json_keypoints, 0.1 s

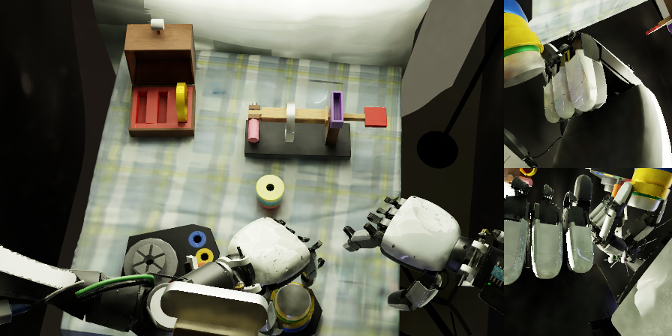R 319 -204 61, -39 65 -65, -70 -67 -25, 79, tips 40 125 69, 42 19 77, 27 75 4, 41 71 -10, 53 70 -27. L 262 -83 64, -30 -48 -83, 85 -53 0, 60, tips 16 -114 84, 16 -28 86, 19 -74 17, 37 -73 8, 51 -74 -6. Camera 11 -50 1016, 43 4 -90, 8 -100 0
{"right": {"points": [365.8, -282.6, 139.2, 353.5, -171.1, 73.9, 284.4, -237.1, 48.9], "thumb": [40.1, 124.6, 69.2], "index": [41.8, 19.0, 77.3], "middle": [26.8, 74.7, 4.2], "ring": [41.4, 71.2, -10.3], "little": [52.7, 69.5, -26.8]}, "left": {"points": [298.0, -25.8, 162.8, 295.7, -104.4, 63.8, 228.0, -61.8, 63.8], "thumb": [16.0, -114.5, 83.6], "index": [16.4, -28.3, 85.7], "middle": [19.2, -73.6, 17.3], "ring": [36.8, -73.4, 8.1], "little": [51.2, -74.5, -6.1]}}

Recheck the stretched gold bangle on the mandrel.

{"right": {"points": [365.9, -282.6, 139.4, 353.2, -171.4, 74.0, 285.0, -236.5, 49.3], "thumb": [40.1, 124.7, 69.2], "index": [41.6, 18.6, 77.4]}, "left": {"points": [298.1, -25.7, 162.5, 290.8, -101.3, 63.5, 233.0, -64.8, 63.5], "thumb": [16.0, -114.7, 83.6], "index": [16.4, -28.2, 85.7]}}
